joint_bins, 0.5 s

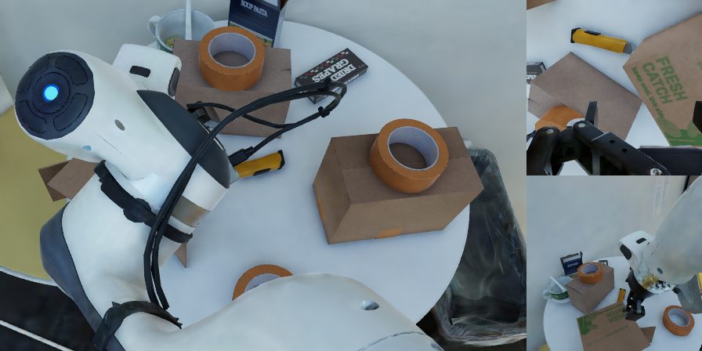R joints 6 -6 21 -122 -30 130 19, 558 199 207, 42 -26 -87, -32 86 -41, 87. Camera 152 183 824, 50 -14 -85, -7 -99 12

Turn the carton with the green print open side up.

137 109 145 103 110 119 135 255
